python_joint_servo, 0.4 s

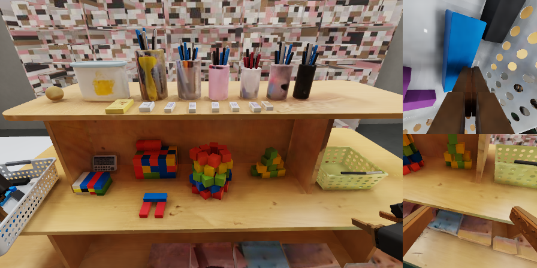R joints 138 -69 62 149 17 -108 -146, 437 -375 111, 85 24 -47, 26 -96 0, 72. L joints -49 23 45 -79 -140 85 -26, 484 555 36, -7 -56 -83, 44 -76 48, 0. Base. Camera 132 -3 482, 89 3 -46, 3 -100 -1
right.servo_j([2.404, -1.199, 1.077, 2.596, 0.301, -1.886, -2.541])
right.gripper.move(0.072)
left.servo_j([-0.847, 0.403, 0.794, -1.371, -2.444, 1.487, -0.457])
left.gripper.move(0.000)
base.move(0.000, 0.000, 0.000)

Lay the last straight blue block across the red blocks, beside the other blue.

left.servo_j([-0.830, 0.431, 0.802, -1.312, -2.468, 1.497, -0.416])
base.move(0.000, 0.000, -0.001)
